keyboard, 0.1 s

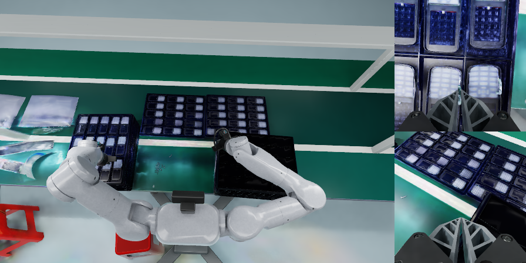R 126 1059 494, -27 80 54, 89 0 45, 0. L -463 1139 393, -2 99 16, 100 1 6, 3. Camera 1338, 1 89 46, 100 -1 0

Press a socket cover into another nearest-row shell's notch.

L> f2 x3
